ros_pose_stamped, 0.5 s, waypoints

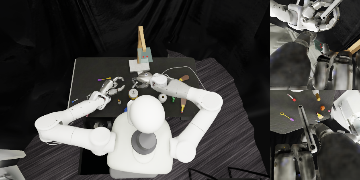R 420 72 258, -12 46 -88, -79 -58 -20, 12, tips -37 -91 196, -35 -109 196, -17 -80 100, 3 -81 93, 21 -87 83. L 392 151 331, 31 -92 -24, 94 24 26, 30, tips -35 83 198, -34 121 198, -13 80 100, 8 81 93, 26 87 83. Camera 1 43 1275, 35 2 -94, 9 -100 1
right_pose: {position: {x: 0.4198, y: 0.0719, z: 0.2576}, orientation: {x: -0.874, y: 0.418, z: 0.159, w: 0.190}}
right_gripper: {position: 0.0116}
right_thumb: {thumb_x: -0.0372, thumb_y: -0.0911, thumb_z: 0.1955}
right_index: {index_x: -0.0354, index_y: -0.1085, index_z: 0.1964}
right_middle: {middle_x: -0.0171, middle_y: -0.0799, middle_z: 0.0997}
right_ring: {ring_x: 0.0030, ring_y: -0.0813, ring_z: 0.0934}
right_little: {little_x: 0.0214, little_y: -0.0868, little_z: 0.0828}
left_pose: {position: {x: 0.3918, y: 0.1512, z: 0.3305}, orientation: {x: 0.542, y: 0.572, z: -0.291, w: 0.543}}
left_gripper: {position: 0.0298}
left_thumb: {thumb_x: -0.0350, thumb_y: 0.0834, thumb_z: 0.1976}
left_index: {index_x: -0.0339, index_y: 0.1214, index_z: 0.1983}
left_middle: {middle_x: -0.0125, middle_y: 0.0798, middle_z: 0.1003}
left_ring: {ring_x: 0.0075, ring_y: 0.0812, ring_z: 0.0934}
left_little: {little_x: 0.0256, little_y: 0.0871, little_z: 0.0825}

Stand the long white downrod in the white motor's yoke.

right_pose: {position: {x: 0.4064, y: 0.0837, z: 0.2136}, orientation: {x: -0.935, y: 0.330, z: 0.120, w: 0.048}}
right_gripper: {position: 0.0000}
right_thumb: {thumb_x: -0.0374, thumb_y: -0.0907, thumb_z: 0.1957}
left_pose: {position: {x: 0.3917, y: 0.1511, z: 0.3304}, orientation: {x: 0.542, y: 0.573, z: -0.290, w: 0.542}}
left_gripper: {position: 0.0322}
left_thumb: {thumb_x: -0.0346, thumb_y: 0.0842, thumb_z: 0.1973}
left_index: {index_x: -0.0336, index_y: 0.1206, index_z: 0.1981}
